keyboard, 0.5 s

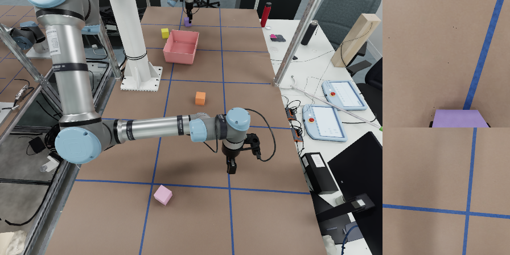R 161 796 370, 4 100 -3, 3 -3 -100, 87. L -18 955 1940, 0 100 0, 24 0 -97, 58. Camera 997, 0 82 58, 100 0 0

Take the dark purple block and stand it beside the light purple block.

R> a5 r5 w66 i1 q9 l5 L> d8 r101 s49 q4 x40
